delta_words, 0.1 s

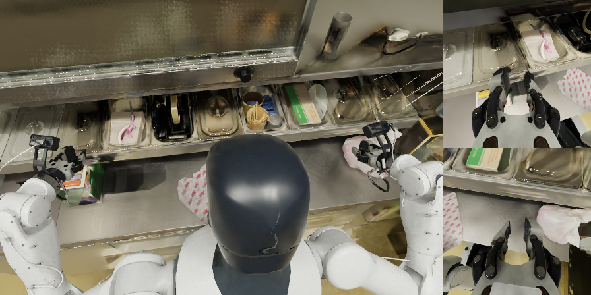R 475 760 482, -25 59 77, 95 0 31, 27. L -467 716 435, 11 40 91, 99 -2 -11, 27. Camera 1017, 0 84 54, 100 0 0

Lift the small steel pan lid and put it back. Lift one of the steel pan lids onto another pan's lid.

R right 8 up 32 away 62 tipnear 1 cw 5 tipright 1 close 2 L left 20 down 6 away 41 tipnear 7 ccw 5 tipleft 1 close 2
